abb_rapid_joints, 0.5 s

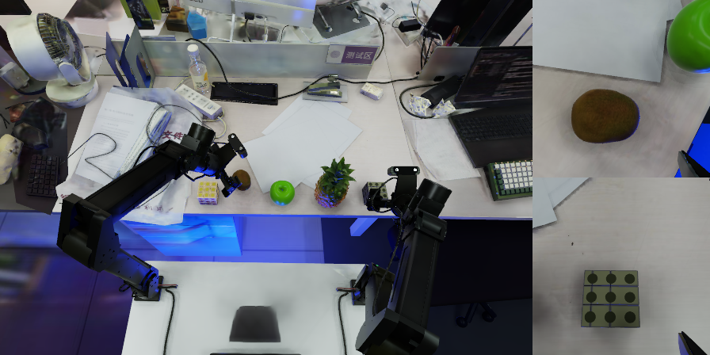R joints -29 48 36 -35 -21 -21, 251 -368 127, 69 1 -73, 1 -100 0, 87. L joints -26 89 65 -35 17 28, 318 84 112, 27 -49 -83, -86 -51 2, 87. Camera -111 -12 911, 46 -1 -89, 1 -100 2
T_ROB_R: MoveAbsJ [-28.9,48.0,35.7,-35.3,-20.6,-20.8], vmax, fine, tool0;
T_ROB_R: g_MoveTo 87.4;
T_ROB_L: MoveAbsJ [-26.4,88.9,64.8,-34.5,17.2,28.1], vmax, fine, tool0;
T_ROB_L: g_MoveTo 87.0;

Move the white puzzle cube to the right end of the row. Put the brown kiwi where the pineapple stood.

Stop;
